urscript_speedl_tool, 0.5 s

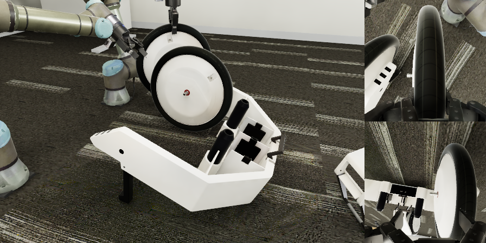R -177 348 1209, 70 63 -34, 31 16 94, 87. L -43 280 1422, 0 100 -1, -20 1 98, 46. Camera 707, 0 49 87, 100 0 0

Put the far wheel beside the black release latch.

speedl(in_tool([-0.012, 0.128, 0.047, 0.07, -0.07, 0.11]), a=5) # right
rq_move(0) # right
speedl(in_tool([-0.200, -0.125, 0.060, 0.07, 0.03, 0.88]), a=5) # left
rq_move(240) # left
